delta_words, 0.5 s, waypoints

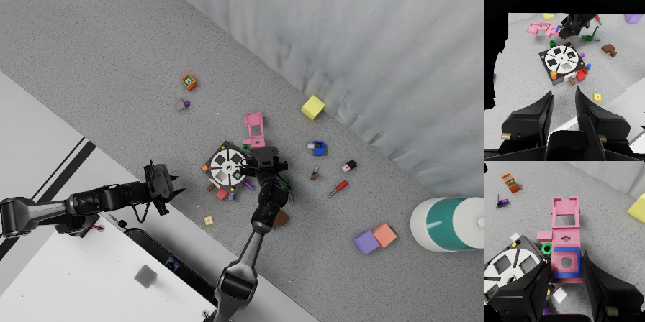R 68 1415 251, -14 74 66, 99 6 14, 45. L -180 1324 147, 64 72 26, 35 3 -94, 33. Camera 1503, 1 99 16, 100 -1 0

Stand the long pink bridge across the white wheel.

R left 111 up 51 near 86 tipaway 2 ccw 2 tipleft 8 close 45 L left 38 up 25 near 41 tipaway 6 cw 12 tipright 7 close 1
